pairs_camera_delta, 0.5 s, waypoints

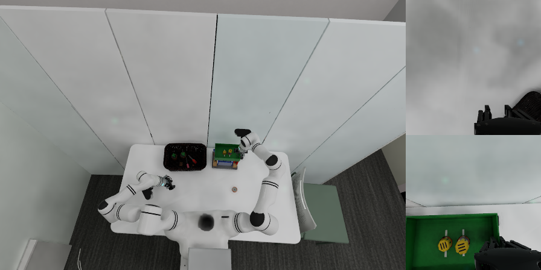R 249 120 1441, 2 27 96, 100 5 -3, 3. L -199 318 1375, 30 29 91, -53 -74 41, 27. Camera 1462, 1 -50 -86

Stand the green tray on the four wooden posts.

R: position x=-2 y=+4 z=+10 rotation rx=+0.2 ry=-0.4 rz=+0.3 grip=-3 | L: position x=+0 y=+0 z=+0 rotation rx=-0.1 ry=+0.0 rz=+0.0 grip=-1
